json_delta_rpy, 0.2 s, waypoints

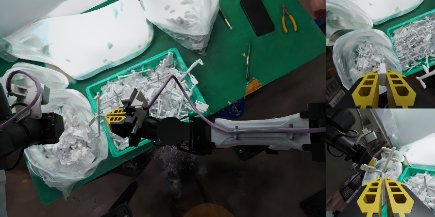R 272 88 222, 67 73 -10, 59 -61 -53, 4. L 329 218 219, 23 -17 -96, -40 -91 7, 11. Camera 152 0 749, 15 -8 -99, -48 -88 0

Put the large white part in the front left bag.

{"right": {"position": {"x": -0.3, "y": 0.2, "z": 1.9}, "rotation": {"roll": 0.2, "pitch": 0.1, "yaw": 0.5}, "grip": 0.00}, "left": {"position": {"x": 13.0, "y": 21.4, "z": -49.7}, "rotation": {"roll": 5.1, "pitch": 2.9, "yaw": 4.1}, "grip": 0.00}}
